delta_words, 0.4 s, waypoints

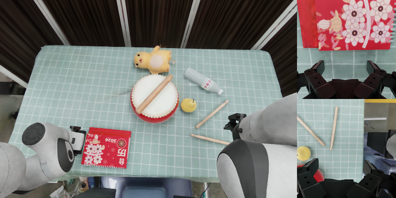R 254 538 57, 1 100 -3, -10 -3 -99, 85. L -336 819 81, 0 100 1, -10 1 -100, 84. Camera 844, 0 93 36, 100 0 0

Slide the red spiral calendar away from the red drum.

L right 82 down 15 near 6 tipnear 1 ccw 1 open 1
